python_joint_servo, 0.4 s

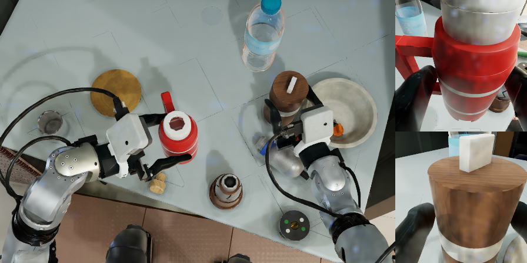R joints -59 -53 98 30 94 -36 8, 431 -139 97, 88 46 -10, 46 -89 -1, 61. L joints -29 29 3 -34 -33 70 -39, 304 38 188, 49 -80 -34, -85 -52 1, 59. Camera 87 -28 937, 30 4 -95, 15 -99 0
right.servo_j([-1.033, -0.928, 1.718, 0.516, 1.635, -0.637, 0.144])
right.gripper.move(0.061)
left.servo_j([-0.500, 0.504, 0.045, -0.589, -0.571, 1.220, -0.681])
left.gripper.move(0.059)

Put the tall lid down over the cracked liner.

right.servo_j([-1.247, -1.334, 1.716, -0.049, 1.631, -0.452, 0.213])
right.gripper.move(0.048)
left.gripper.move(0.046)
